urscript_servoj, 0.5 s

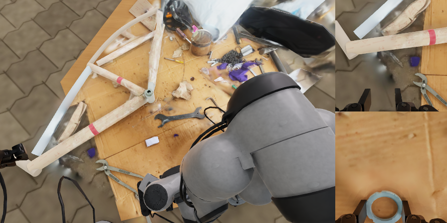R joints 44 4 35 -170 -8 167 11, 39 -23 12, -2 -10 -99, 97 -25 0, 47. L joints 5 -52 -1 -153 -1 111 4, 327 327 362, 17 0 -98, 0 -100 0, 33. Camera 57 -29 951, 32 -17 -93, -46 -89 0
servoj([0.7678, 0.0672, 0.6074, -2.9688, -0.1325, 2.9122, 0.1834]) # right
rq_move(121) # right
servoj([0.0832, -0.9111, -0.0106, -2.6706, -0.0200, 1.9299, 0.0633]) # left
rq_move(159) # left

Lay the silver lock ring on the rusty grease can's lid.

servoj([0.7581, -0.1511, 0.7314, -2.9813, 0.3157, 2.7400, -0.1359]) # right
rq_move(234) # right
rq_move(158) # left
